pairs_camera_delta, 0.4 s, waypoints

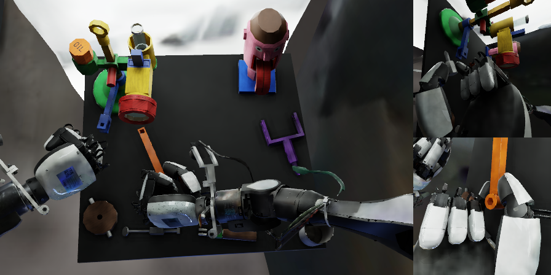R -94 71 852, -26 -21 94, 90 -40 16, 14, tips 43 86 59, 44 47 64, 24 70 -1, 38 69 -17, 50 68 -32. L -258 16 836, 1 -25 97, 91 -39 -11, 14, tips 23 -87 74, 22 -45 75, 20 -72 15, 37 -71 4, 53 -69 -8. Camera 854, 0 -37 -93

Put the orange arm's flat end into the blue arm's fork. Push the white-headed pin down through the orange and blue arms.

R: position x=-43 y=+27 z=-24 rotation rx=-0.1 ry=-1.0 rz=+0.4 grip=-14 | L: position x=+2 y=-4 z=-10 rotation rx=-2.8 ry=+2.2 rz=-8.6 grip=-14 thumb thumb_x=+0 thumb_y=+0 thumb_z=+0
